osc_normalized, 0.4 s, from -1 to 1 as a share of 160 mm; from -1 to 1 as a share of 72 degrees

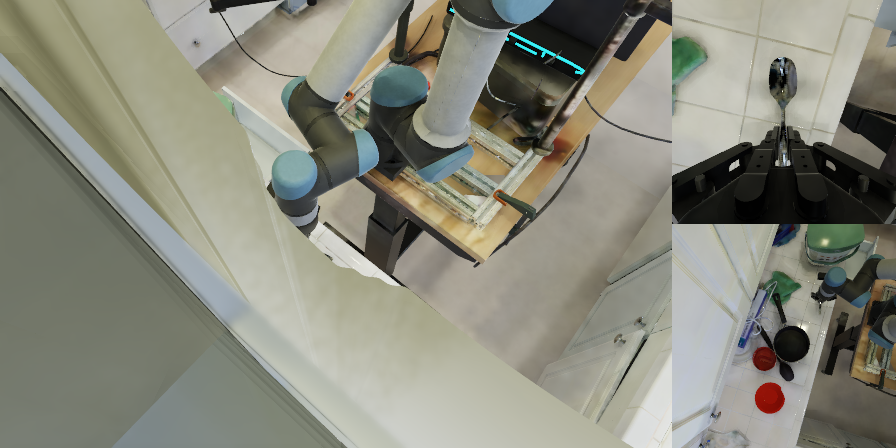R 347 29 63, 2 0 -100, -97 -24 -2, 9. Camera 603 352 1027, -32 -28 -91, -66 75 0

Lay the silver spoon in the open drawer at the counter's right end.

[-0.452, -0.428, 0.062, 0.006, -0.011, -0.287, 1.00]
